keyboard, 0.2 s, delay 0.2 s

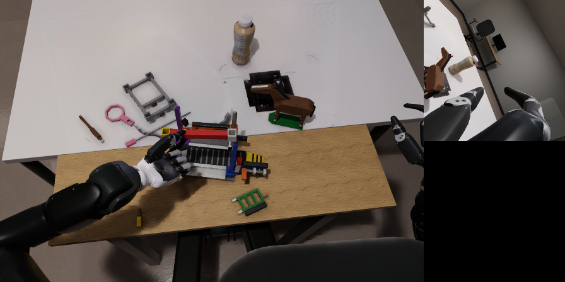R 379 554 341, -59 2 80, 35 -89 28, 26, tips -1 92 171, -1 139 178, -14 100 120, -32 100 120, -50 102 118. L -62 644 337, 59 -14 79, 12 99 8, 21, tips -1 101 163, -4 141 174, 7 102 116, 26 106 115, 44 111 111. Camera 872, 0 90 45, 100 0 0

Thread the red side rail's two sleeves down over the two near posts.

R> z4 L> a1 r1 x21
